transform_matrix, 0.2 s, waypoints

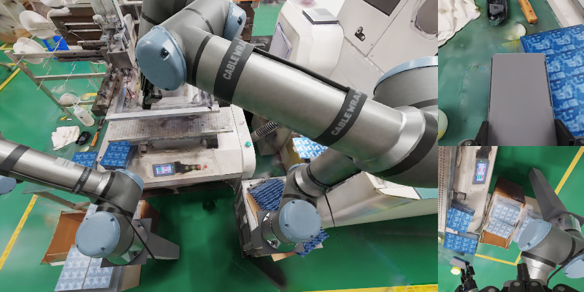R 293 141 646, -15 40 -91, -93 -36 0, 1. L 371 857 117, 52 -14 -84, -23 -97 1, 70. Camera -92 -32 998, 55 -6 -83, -7 -100 2
right matrix: 0.331 -0.932 -0.150 0.293 -0.843 -0.364 0.397 0.141 -0.424 -0.005 -0.906 0.646; gripper: 0.001
left matrix: 0.819 -0.235 0.524 0.371 -0.191 -0.972 -0.138 0.857 0.541 0.013 -0.841 0.117; gripper: 0.070

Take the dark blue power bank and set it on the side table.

right matrix: 0.331 -0.932 -0.150 0.293 -0.843 -0.363 0.397 0.141 -0.424 -0.005 -0.906 0.645; gripper: 0.000
left matrix: 0.821 -0.074 0.566 0.359 -0.060 -0.997 -0.043 0.899 0.568 0.001 -0.823 0.031; gripper: 0.030
